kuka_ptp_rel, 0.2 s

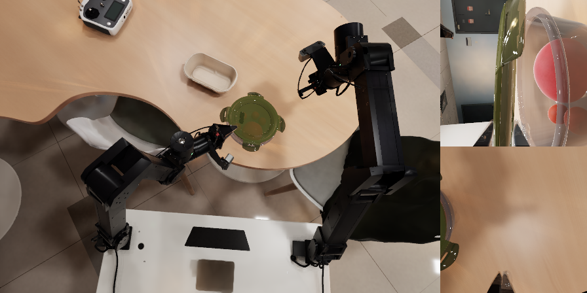R joints 5 117 125 -80 -7 -24, 451 -242 201, 24 15 -96, 51 -86 -1, 0. L joints -38 111 34 71 19 95, 344 -20 100, 56 -82 -13, -6 12 -99, 14. Camera 23 9 915, 30 1 -95, 7 -100 2

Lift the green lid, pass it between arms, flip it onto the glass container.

R: PTP_REL {A1 0.34, A2 -2.06, A3 -5.79, A4 1.36, A5 1.42, A6 0.46}
L: PTP_REL {A1 0.06, A2 2.10, A3 -0.02, A4 2.22, A5 0.07, A6 -0.01}
L: GRIP(0.0)
